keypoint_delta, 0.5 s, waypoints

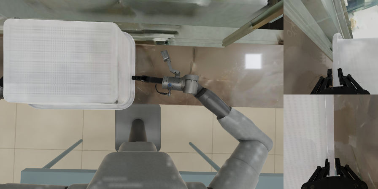R -20 623 86, -94 30 15, 31 95 2, 13. L -517 610 158, 52 23 82, 36 -93 3, 13. Camera 709, 2 100 1, 100 -2 0

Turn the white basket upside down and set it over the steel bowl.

R482542466522529555525518553 L502550501489534499485521496
